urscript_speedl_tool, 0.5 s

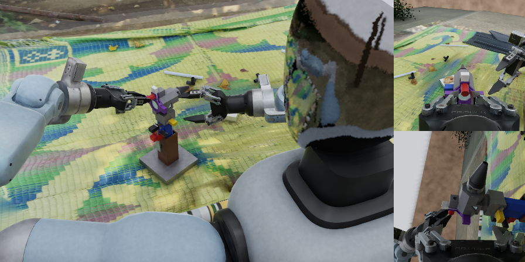R -41 616 796, -99 14 7, 15 98 16, 87. L -139 587 800, 65 45 61, 69 -1 -72, 22. Camera 883, 0 66 75, 100 0 0

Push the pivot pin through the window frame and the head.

speedl(in_tool([-0.004, -0.038, 0.002, -0.34, 0.08, -0.48]), a=5) # right
rq_move(39) # right
speedl(in_tool([-0.014, 0.002, -0.023, 0.00, 0.00, 0.00]), a=5) # left
rq_move(201) # left
